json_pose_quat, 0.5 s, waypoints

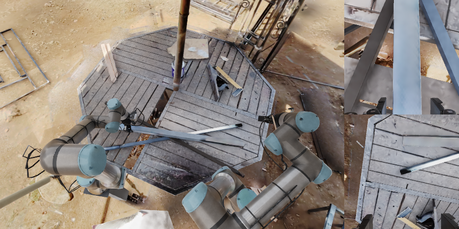R 379 -494 422, 49 2 -87, -1 100 1, 87. L 391 304 66, 0 -19 -98, -100 2 0, 61. Camera -149 -61 1298, 49 7 -87, 15 -99 0
{"right": {"position": [0.379, -0.494, 0.422], "rotation": [0.251, -0.004, 0.968, 0.008], "gripper": 0.087}, "left": {"position": [0.391, 0.304, 0.066], "rotation": [0.066, 0.697, -0.711, 0.066], "gripper": 0.061}}

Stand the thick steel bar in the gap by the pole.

{"left": {"position": [0.392, 0.306, 0.049], "rotation": [0.065, 0.697, -0.711, 0.065], "gripper": 0.060}}
